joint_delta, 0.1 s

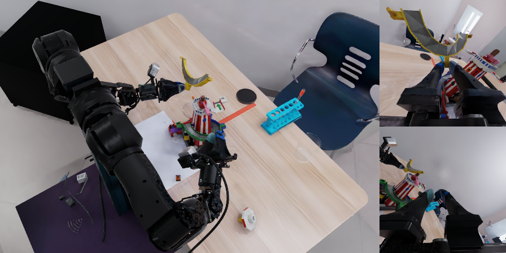R joints 16 84 -68 96 26 -28 61, 261 -185 310, 67 72 16, 40 -53 75, 15. L joints 2 -23 25 71 -43 -21 -26, 348 103 175, 90 -43 5, -40 -79 46, 10. Camera -98 -572 1094, 33 47 -82, 83 -56 1

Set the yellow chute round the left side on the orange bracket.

R533503524488435496513499 L493476520488564448428490
